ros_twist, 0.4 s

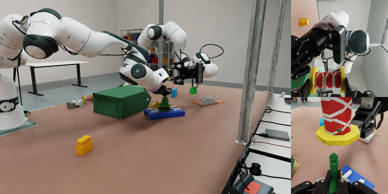R 538 93 132, -13 88 -46, 99 15 0, 14. L 553 118 246, -44 -90 0, -4 2 100, 60. Camera 1120 -907 397, -57 79 -24, 81 58 0

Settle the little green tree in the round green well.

right_twist: {linear: {x: -0.001, y: -0.001, z: 0.007}, angular: {x: 0.00, y: 0.00, z: 0.01}}
right_gripper: {position: 0.000}
left_twist: {linear: {x: 0.000, y: -0.001, z: -0.001}, angular: {x: 0.00, y: 0.00, z: 0.00}}
left_gripper: {position: 0.020}
